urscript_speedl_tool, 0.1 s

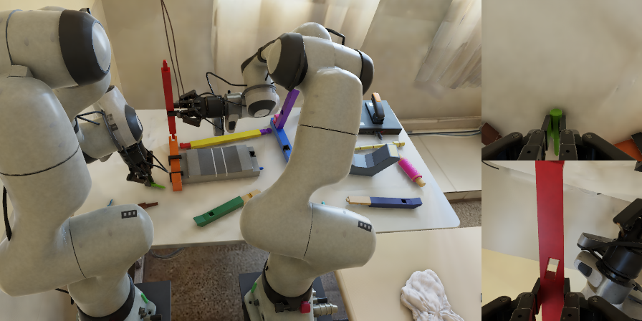R -176 731 871, -98 0 -20, 19 25 -95, 26. L -243 903 707, 23 97 -6, 26 0 96, 13. Camera 922, 5 74 67, 100 -7 0

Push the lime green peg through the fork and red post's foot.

speedl(in_tool([0.000, 0.000, 0.000, 0.00, 0.00, 0.00]), a=5) # right
rq_move(255) # right
speedl(in_tool([-0.008, -0.008, 0.001, 0.02, 0.04, 0.03]), a=5) # left
rq_move(254) # left
